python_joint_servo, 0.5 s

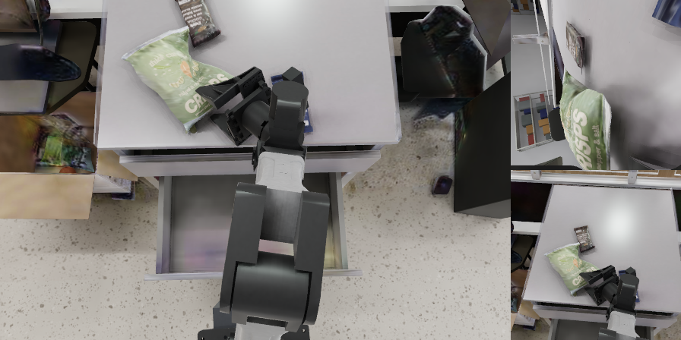R joints -12 114 52 28 -44 66, 444 54 48, 73 55 -41, -34 -22 -91, 74. Camera 147 -13 742, 23 -2 -97, -8 -100 0
arm.servo_j([-0.214, 1.986, 0.901, 0.481, -0.768, 1.156])
arm.gripper.move(0.074)

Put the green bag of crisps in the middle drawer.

arm.servo_j([-0.157, 2.089, 1.026, 0.505, -0.695, 1.209])
